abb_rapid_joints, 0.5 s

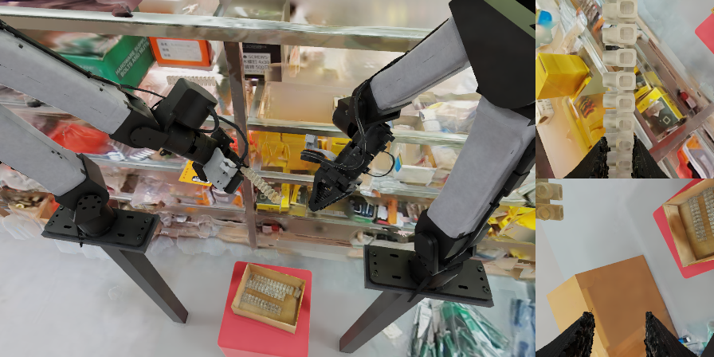R joints 31 99 42 -47 -42 -27, 112 -112 722, -49 48 -73, 60 -43 -68, 34. L joints -49 74 20 7 10 83, 170 61 740, 28 -63 -73, -58 49 -65, 16. Camera -243 -64 1243, 61 10 -78, 16 -99 0
T_ROB_R: MoveAbsJ [31.1,98.7,42.4,-47.1,-41.6,-26.9], vmax, fine, tool0;
T_ROB_R: g_MoveTo 33.7;
T_ROB_L: MoveAbsJ [-49.0,74.2,19.7,6.9,10.4,83.2], vmax, fine, tool0;
T_ROB_L: g_MoveTo 16.1;

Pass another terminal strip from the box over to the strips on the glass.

T_ROB_R: MoveAbsJ [40.9,103.4,33.3,-19.5,-32.2,-20.4], vmax, fine, tool0;
T_ROB_R: g_MoveTo 33.9;
T_ROB_L: MoveAbsJ [-39.6,49.2,15.3,-11.6,6.4,81.0], vmax, fine, tool0;
T_ROB_L: g_MoveTo 0.0;
